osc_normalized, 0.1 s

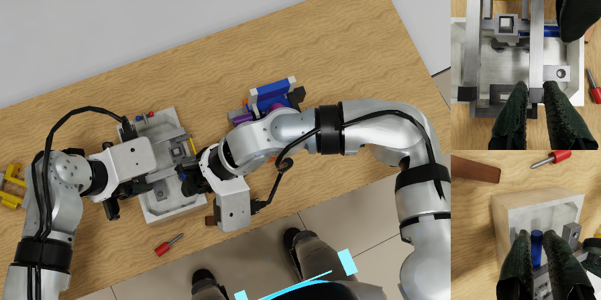R 259 61 104, 3 51 -86, 4 86 51, 10. L 295 128 119, -2 -49 -87, -100 6 -1, 12. Camera 85 78 951, 24 -10 -97, -38 -92 0

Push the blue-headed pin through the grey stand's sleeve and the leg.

[0.000, 0.000, 0.000, 0.000, 0.000, 0.000, 1.00, 0.000, 0.000, 0.000, 0.000, 0.000, 0.000, 1.00]
